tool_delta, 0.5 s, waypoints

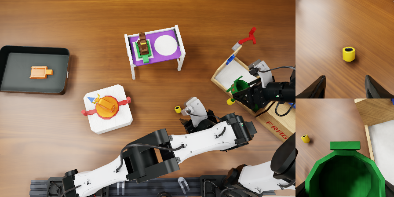R 309 779 270, -60 76 26, 73 38 57, 64. L 137 838 198, -42 74 53, 80 2 60, 45. Camera 903, 0 95 30, 100 0 0

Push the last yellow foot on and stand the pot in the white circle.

R504502500501501500487 L499504510500500497501
